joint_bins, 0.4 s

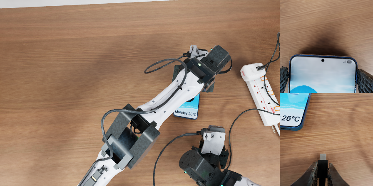R joints 50 71 6 8 44 45, 217 -172 25, 78 -16 -60, -18 -98 3, 11. L joints -48 150 132 -54 -14 -32, 419 -148 23, 39 -6 -92, -21 -98 -3, 77. Camera 44 44 906, 35 -2 -93, -6 -100 0

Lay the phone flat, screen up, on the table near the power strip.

125 144 129 150 127 120 0 124 136 128 139 123 126 188
